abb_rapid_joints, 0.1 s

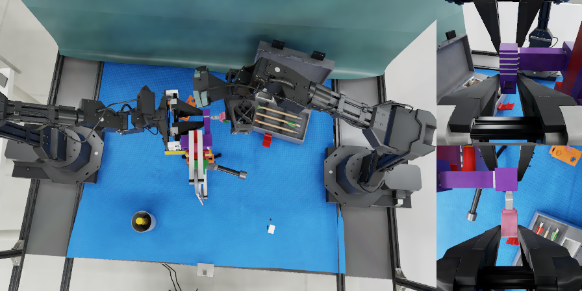R joints -14 7 -19 9 86 -22, 79 -35 310, -9 25 -96, 99 15 -5, 16. L joints 9 -14 46 1 -31 -4, 67 30 298, 15 -99 -3, -99 -15 4, 18. Camera -195 -21 1047, 25 1 -97, 8 -100 1
T_ROB_R: MoveAbsJ [-14.4,7.4,-18.9,8.8,86.3,-22.0], vmax, fine, tool0;
T_ROB_R: g_MoveTo 15.9;
T_ROB_L: MoveAbsJ [9.0,-14.0,46.3,1.1,-30.9,-3.8], vmax, fine, tool0;
T_ROB_L: g_MoveTo 17.5;

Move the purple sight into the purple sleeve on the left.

T_ROB_R: MoveAbsJ [-14.1,8.3,-20.0,8.6,86.6,-22.1], vmax, fine, tool0;
T_ROB_R: g_MoveTo 0.0;
T_ROB_L: g_MoveTo 0.0;
